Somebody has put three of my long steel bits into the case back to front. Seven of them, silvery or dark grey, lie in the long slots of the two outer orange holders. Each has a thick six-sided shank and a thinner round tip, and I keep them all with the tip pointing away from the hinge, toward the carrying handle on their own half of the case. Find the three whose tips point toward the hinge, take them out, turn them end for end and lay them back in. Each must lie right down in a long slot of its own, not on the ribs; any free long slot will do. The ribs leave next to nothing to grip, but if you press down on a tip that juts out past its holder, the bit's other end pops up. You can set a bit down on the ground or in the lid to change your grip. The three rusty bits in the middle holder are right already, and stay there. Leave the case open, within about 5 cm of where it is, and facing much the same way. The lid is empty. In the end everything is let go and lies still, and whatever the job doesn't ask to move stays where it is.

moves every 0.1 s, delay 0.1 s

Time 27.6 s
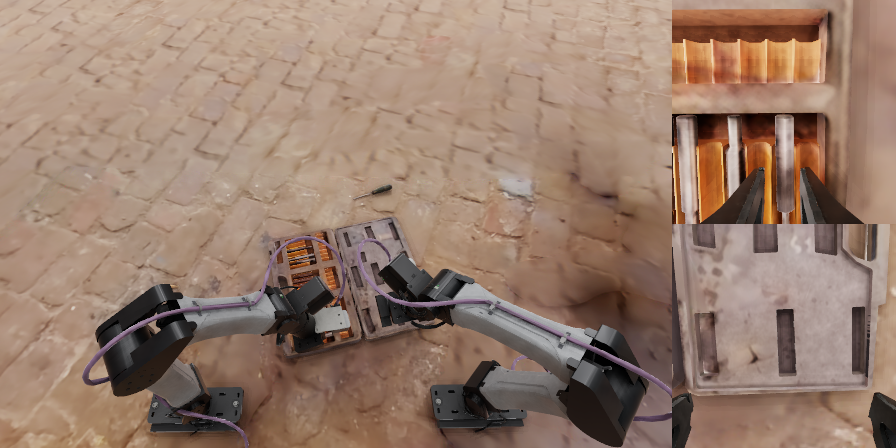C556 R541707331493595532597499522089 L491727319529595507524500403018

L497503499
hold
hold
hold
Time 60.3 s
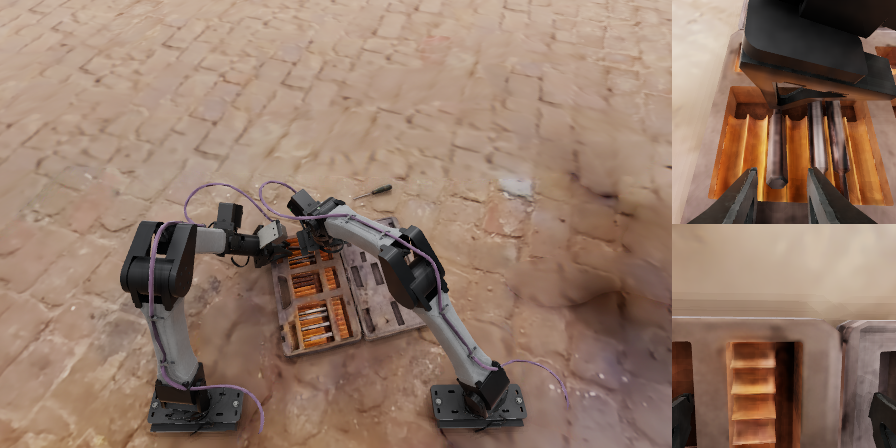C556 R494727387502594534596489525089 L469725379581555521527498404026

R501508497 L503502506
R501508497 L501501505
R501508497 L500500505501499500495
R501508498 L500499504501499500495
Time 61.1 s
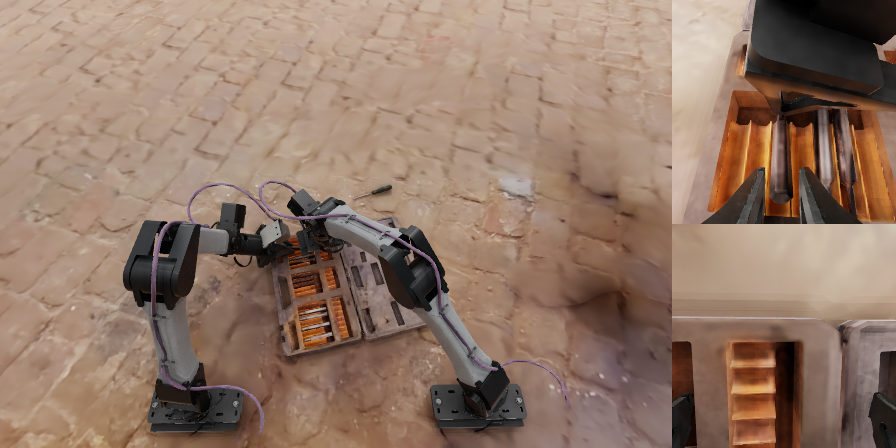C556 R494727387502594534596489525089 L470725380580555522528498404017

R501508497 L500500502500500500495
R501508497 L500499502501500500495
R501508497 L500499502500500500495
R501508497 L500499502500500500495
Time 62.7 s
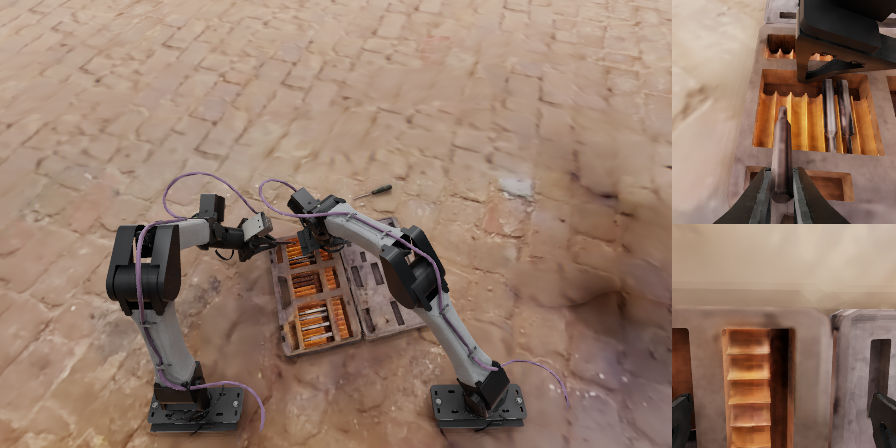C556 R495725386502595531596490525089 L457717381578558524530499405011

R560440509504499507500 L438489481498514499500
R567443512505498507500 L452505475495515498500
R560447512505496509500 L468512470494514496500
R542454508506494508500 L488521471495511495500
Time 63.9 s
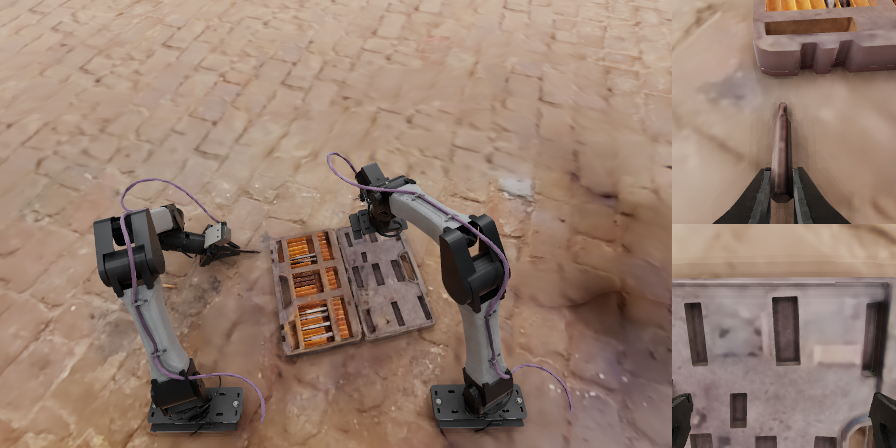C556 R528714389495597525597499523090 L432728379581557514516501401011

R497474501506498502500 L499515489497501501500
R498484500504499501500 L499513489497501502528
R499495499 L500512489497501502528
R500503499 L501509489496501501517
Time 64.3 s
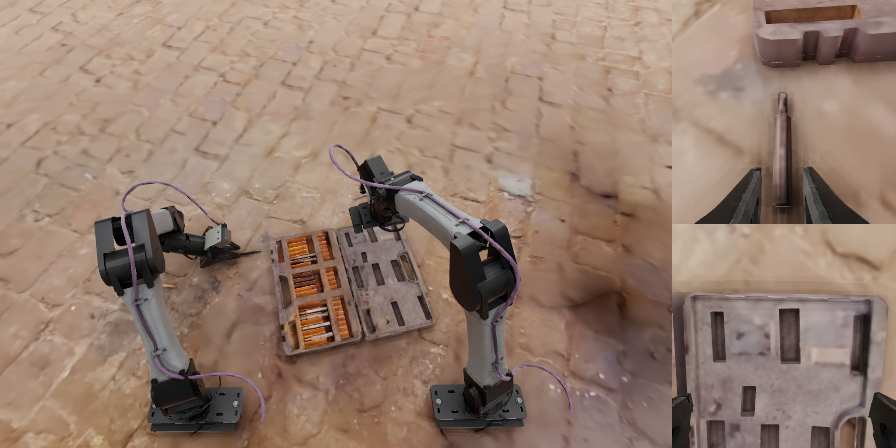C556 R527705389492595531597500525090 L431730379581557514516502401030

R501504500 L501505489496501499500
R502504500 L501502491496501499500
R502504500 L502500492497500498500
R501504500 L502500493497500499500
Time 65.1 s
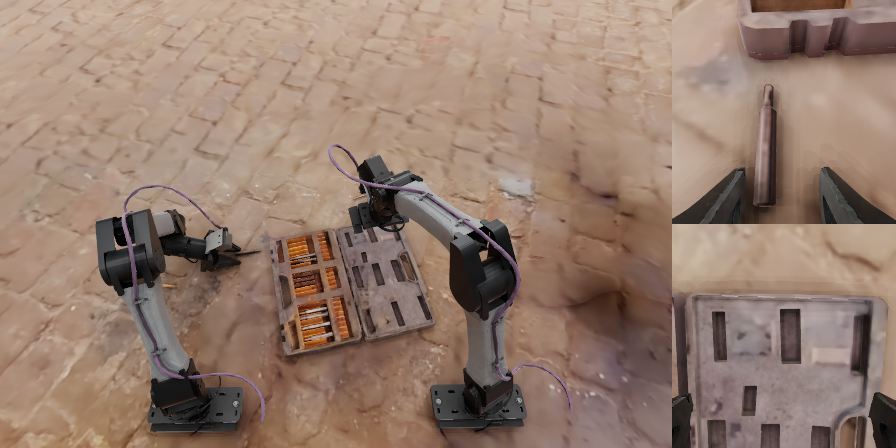C556 R527705389492595532597500525090 L432732377581557512515500401038

R501503500
R500503500
R500503500
R500503500
R500503500
R500503500
R500502500
R500502500
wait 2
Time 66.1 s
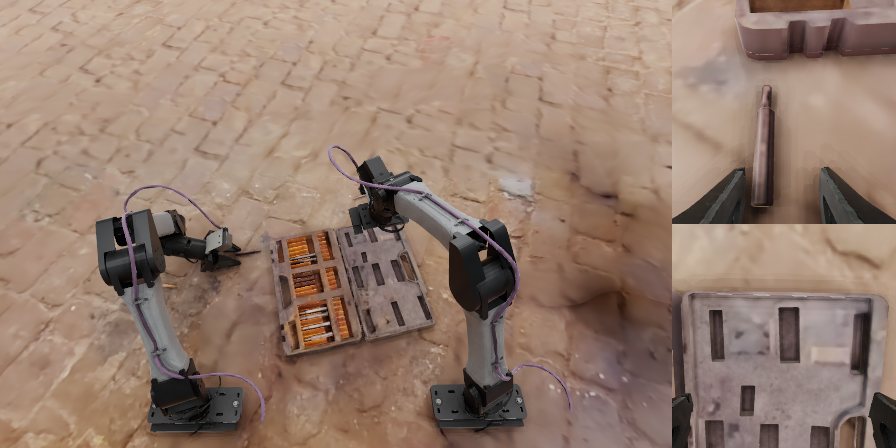C556 R527706389493595531597499525090 L432732377581557512515500401038

hold
L499494501501500501500
L498488503503500501500
L497479507506498503500
L497469513509495504500
L498465517506479508500
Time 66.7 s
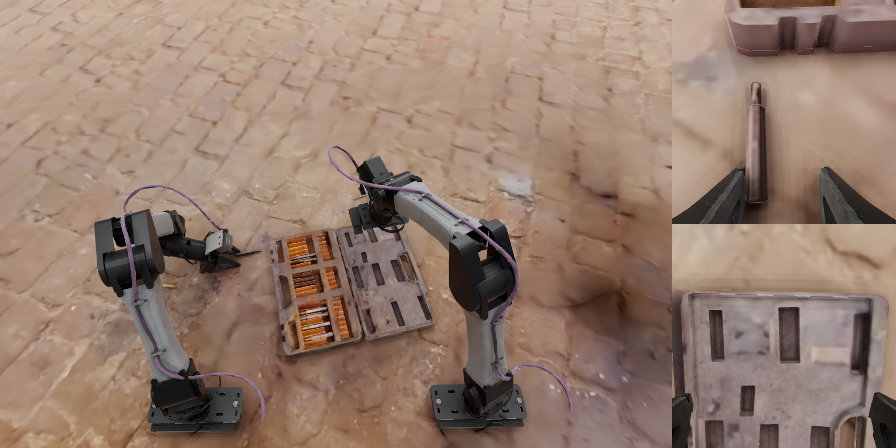C556 R527706389493595531597499525090 L432731374579560510515497401038

L499464524503465512500
L499468528498448516500
L498471538496437518500
L495476543492429518500
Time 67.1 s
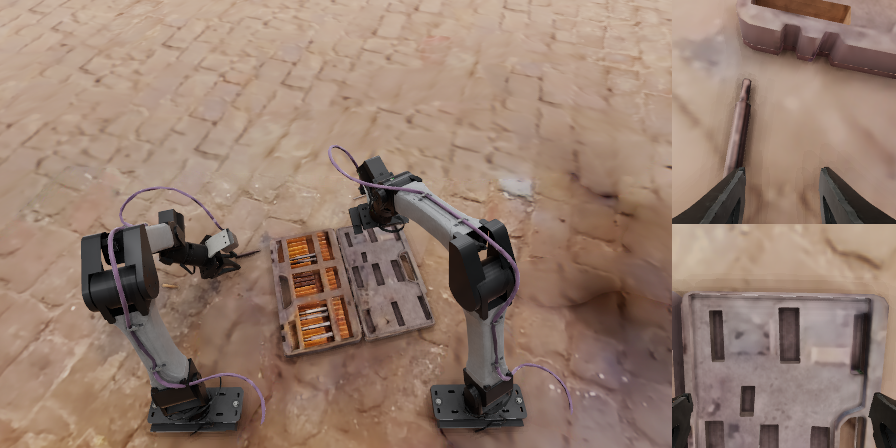C556 R527706389493595531597499525090 L433726370562574525545492411038

L491478544490423516500
L489480542488421513500
L488481536488421511500
L488480533487423506500
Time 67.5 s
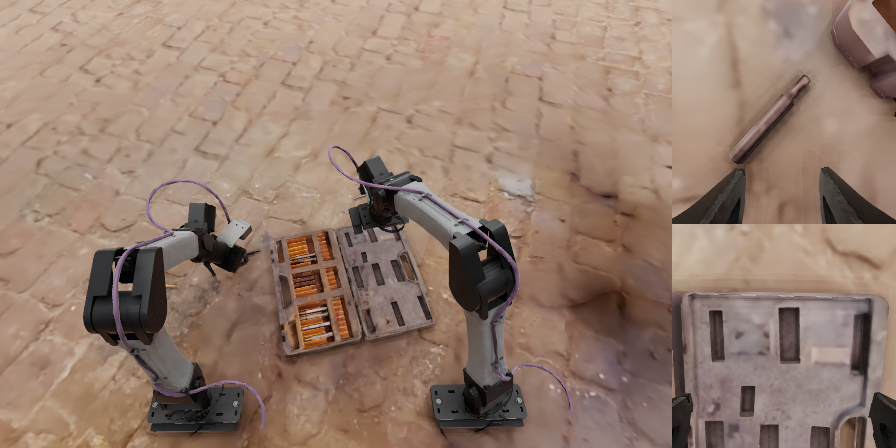C556 R527706389493595531597499525090 L434725373521592534591494459038

L490485528486425502500
L492494517481425494500
L496499509479424488500
L500499506482422485500
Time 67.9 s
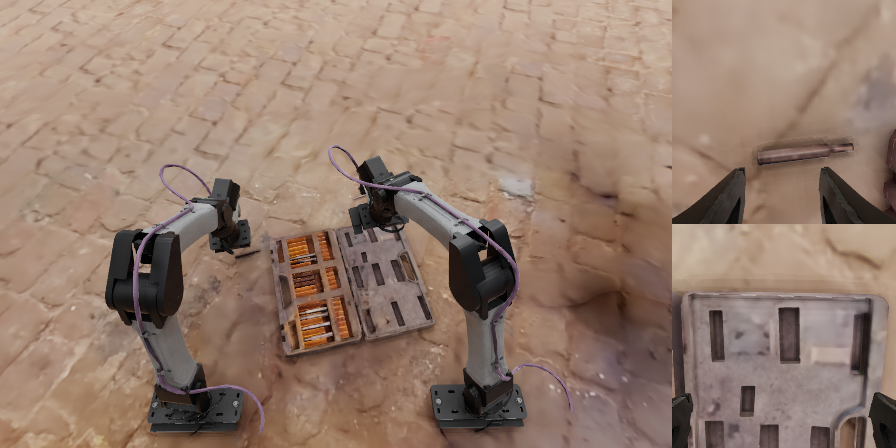C556 R527706389493595531597499525090 L432721380496598521596498529038

L504498504485421483500
L505500503493423484500
L506501505499425487500
L508504508503434490500
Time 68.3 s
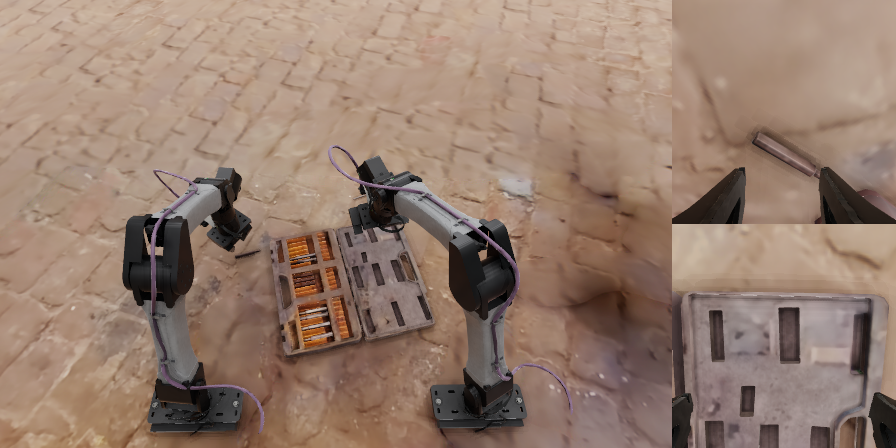C556 R527706389493595531597499525090 L432722380497600503550499587038

L509507512505443492500
L509508513506456493500
L509507516507467494500
L509504518508479495500
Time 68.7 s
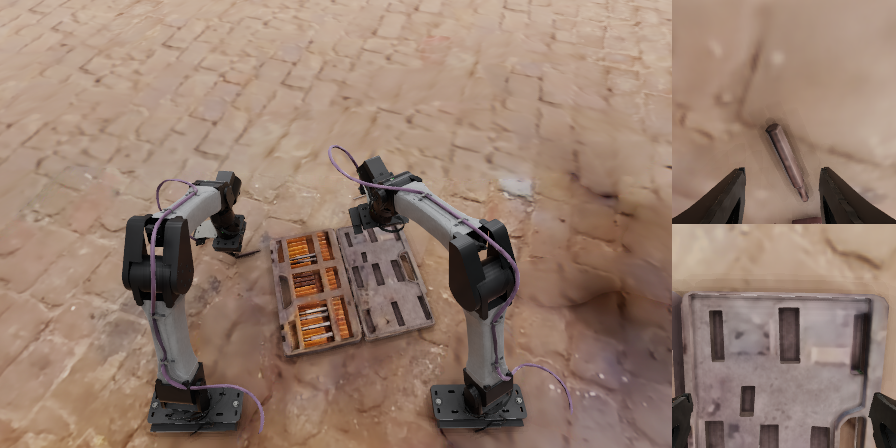C556 R527706389493595531597499525090 L432724378498600501499499600038

L508502519508488495500
L507500518507494496500
L507499518507497496500
L507499517506498496500
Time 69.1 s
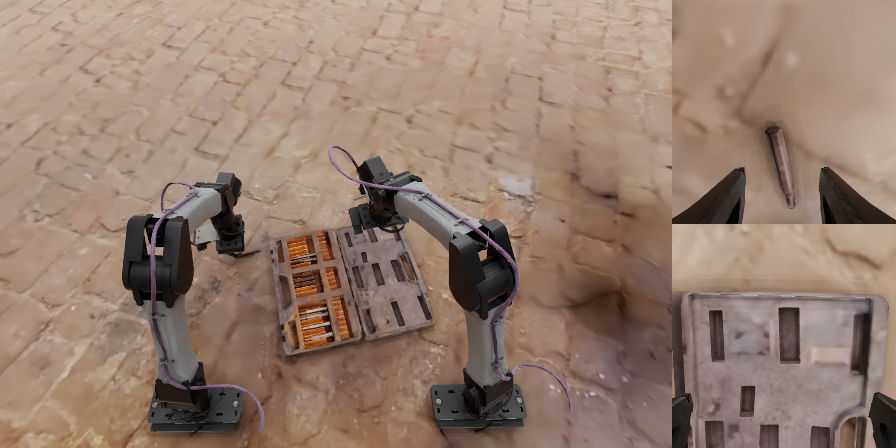C556 R527706389493595531597499525090 L432725378498600502485498599038

L507499517506499496500
L507499516506500496500
L506499513504500497500
L504499510503501498500
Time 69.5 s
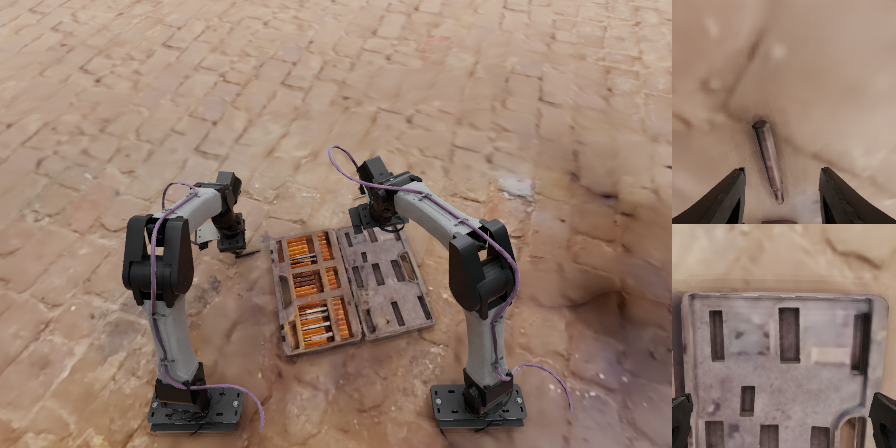C556 R527706389493595531597499525090 L433725380500600505484495599038

L502498506
L501499502
hold
hold
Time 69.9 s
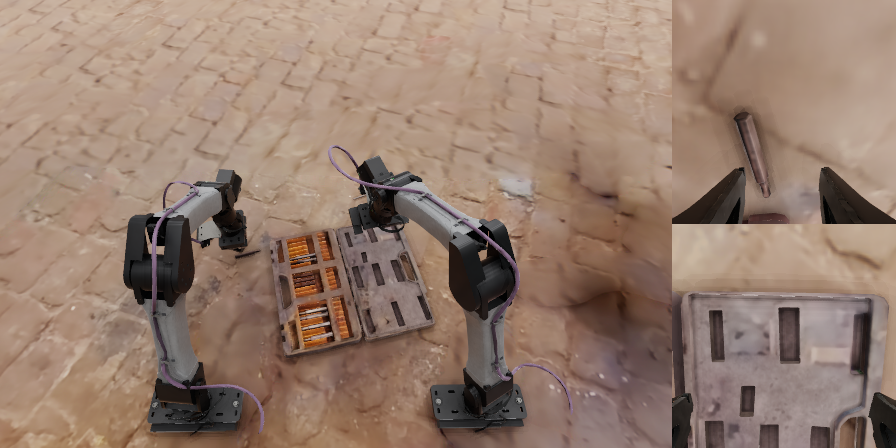C556 R527706389493595531597499525090 L433725383502600508483493598038

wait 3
L500502497498498500500
L501504495497496500500
L502509491495491499494
L503513487492487498494
L503515485491487497495
L503517484491488498500
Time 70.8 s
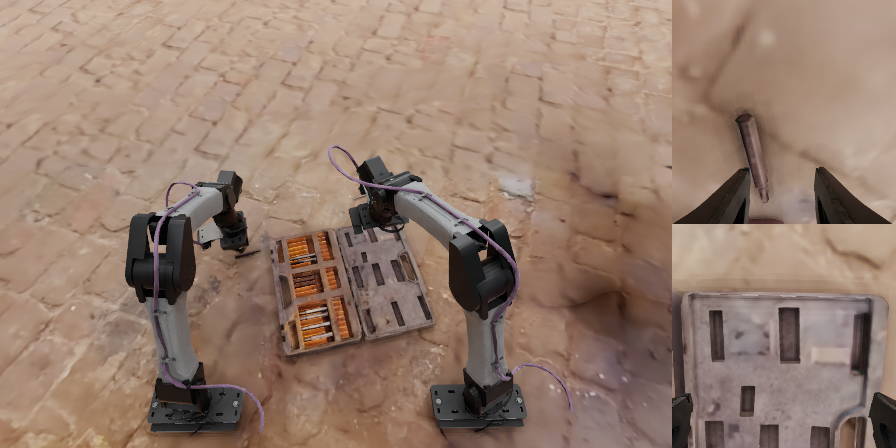C556 R527706389493595531597499525090 L434727382502600505477496597033

L502516486492492499500
L501516486492494500500
L500515486492496500500
L500514487493497500500
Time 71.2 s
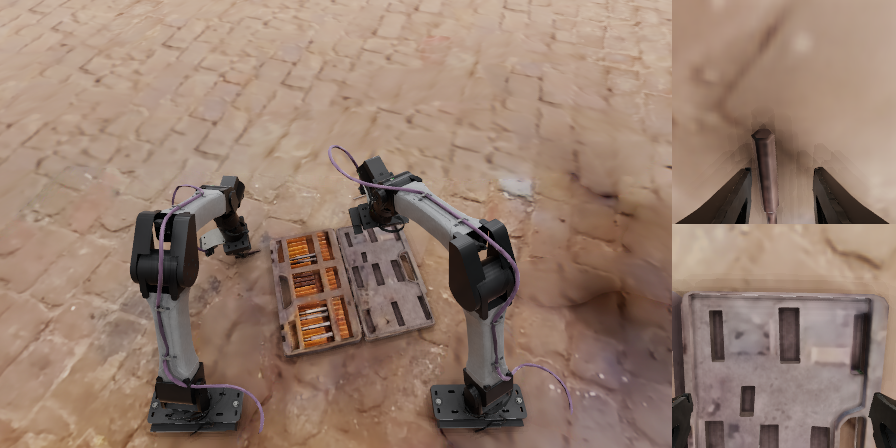C556 R527706389493595531597499525090 L434732380503600499471502596032

L500509489494498500500
L500507490495498500500
L500506490495498500500
L500506490495498500500
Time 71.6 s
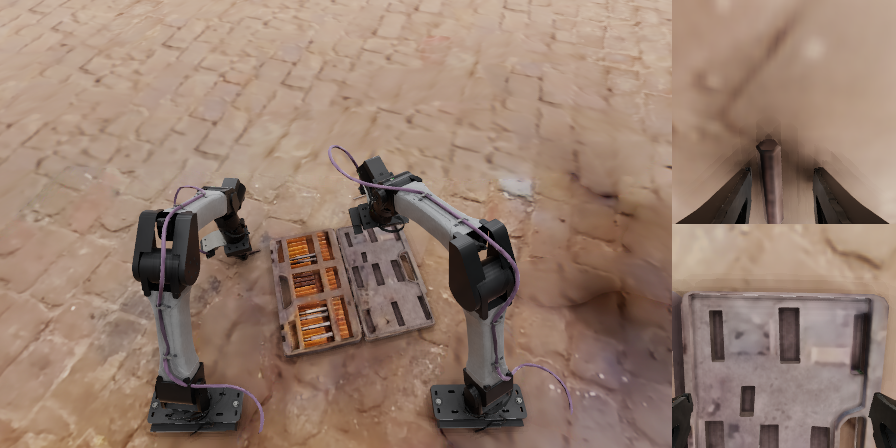C556 R527706389493595531597499525090 L434733379503600498470503595032

L500506490495498500492
L500507490495499500492
L500506489495499500484
L500506489495499500485
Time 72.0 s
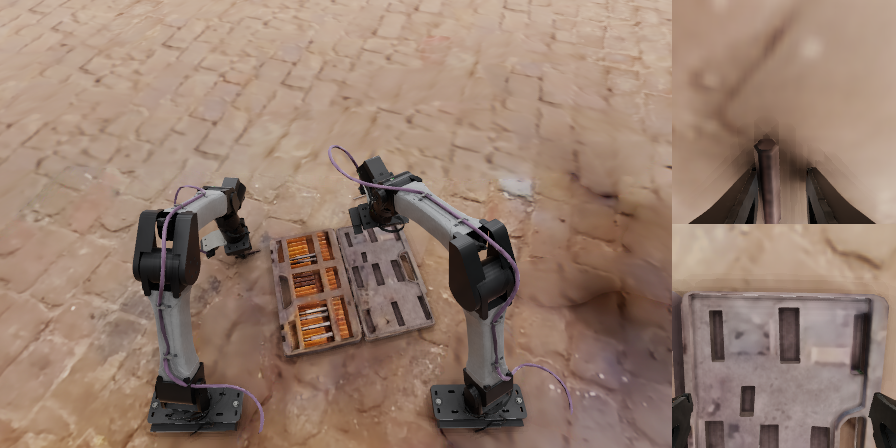C556 R527706389493595531597499525090 L434733380503600498469503595022

L500506489495499500488
L499506489496500500492
L499506489496500500492
L499506489496500500495
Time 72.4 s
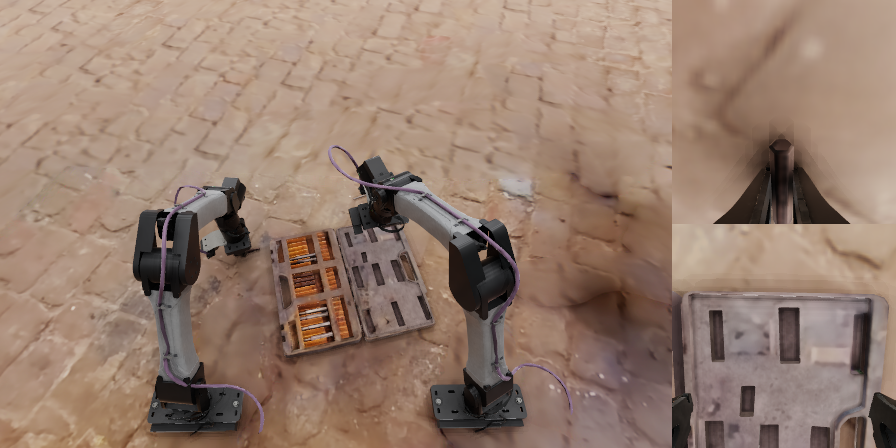C556 R527706389493595531597499525090 L434733380503600498469503595011

L500506489496500500491
L500499491498500500491
L500492494500500500491
L501478498504500499491
L501465502508500499491
L508455506509513499491
L515445515511526500491
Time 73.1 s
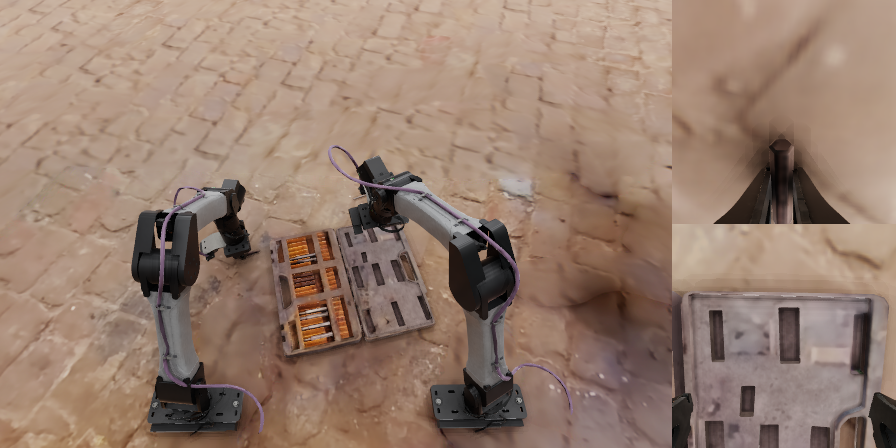C556 R527706389493595531597499525090 L434733377504600495469506595011

L527442522511548500491
L534442523509564500491
L537450518507575501491
L535462511504580502491
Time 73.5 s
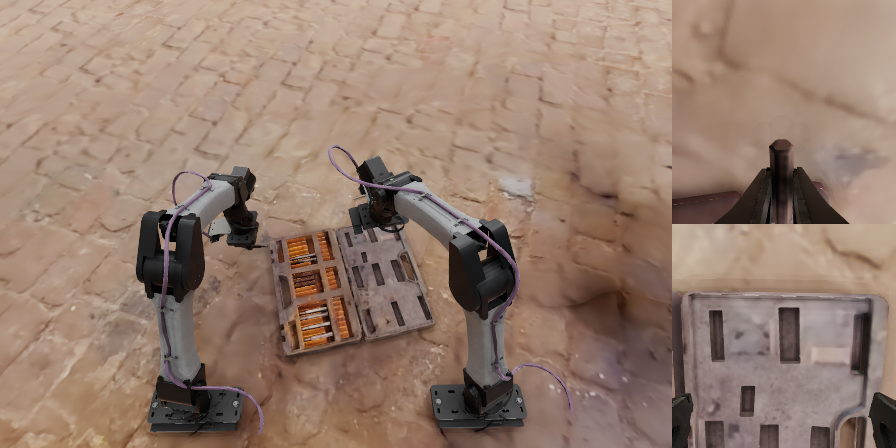C556 R527706389493595531597499525090 L443721380504600497511502599010

L531478506502580503491
L528484506503579503491
L529484508508580502491
L531480512513582500491
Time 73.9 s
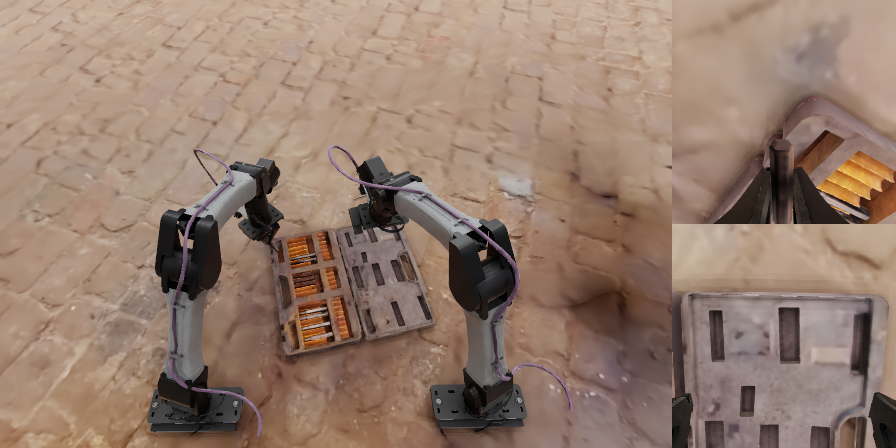C556 R527706389493595531597499525090 L455718380501600492576504565011

L534478516520583499491
L536477520526584498491
L537474523531581494491
L539465530534578490491
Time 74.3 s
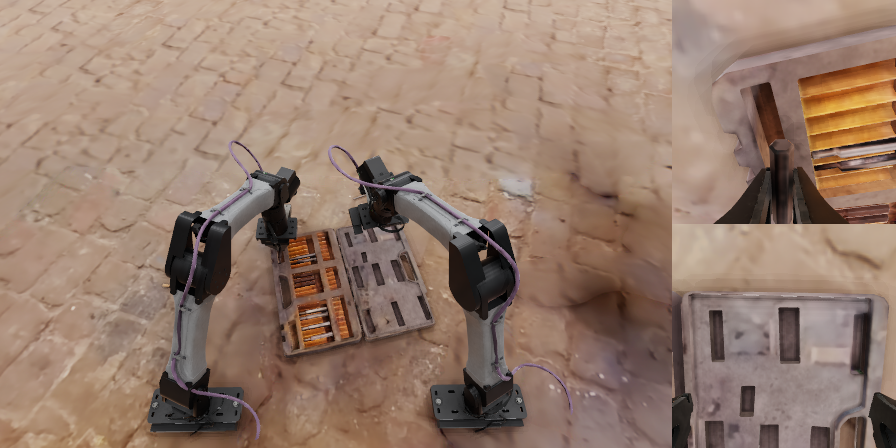C556 R527706389493595531597499525090 L464721376499600495600500492011

L543461537536576483491
L546463538535576479491
L544470534531568478491
L541473531528561478491
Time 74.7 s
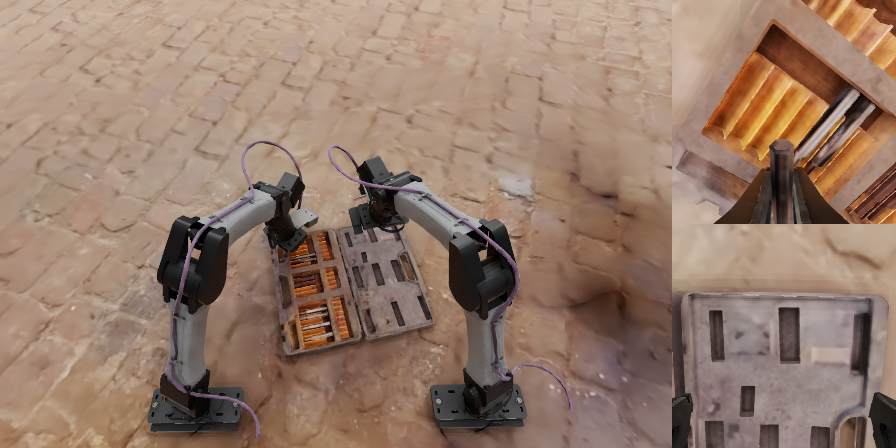C556 R527706389493595531597499525090 L472722377514599506570495429011

L535476528524547480491
L527482526520535483491
L519490523515523488491
L514495520511514491491
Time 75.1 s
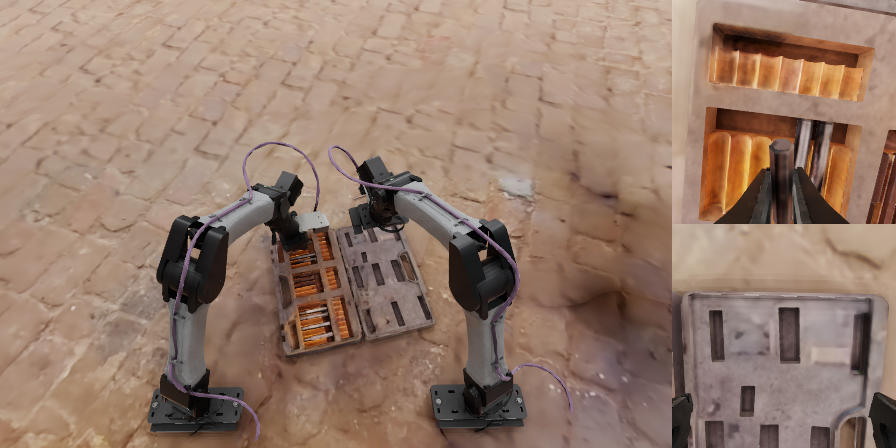C556 R527706389493595531597499525090 L479722379531595506534495406011

L512492520510508493491
L511487521511505493491
L510485522511504493491
L510485522511504493491
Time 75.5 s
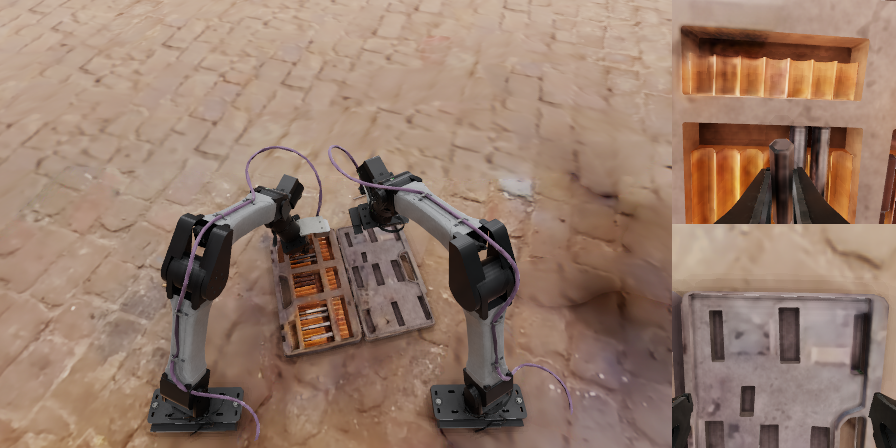C556 R527706389493595531597499525090 L480725378532595502528493404011

L510485522511504493491
L510485522511504493491
L510485523511503493491
L510485523511503493491
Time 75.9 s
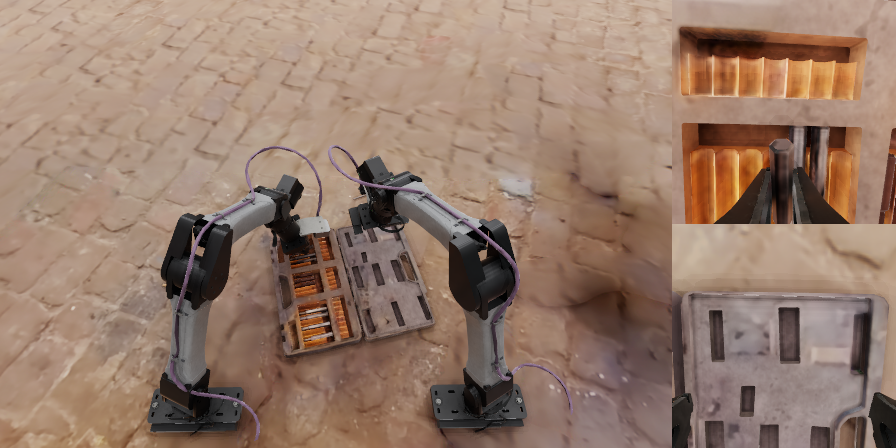C556 R527706389493595531597499525090 L480725378532595502527493404011

L510486522511503494491
L509486520510502495491
L507487514507501496491
L504490508504500498491
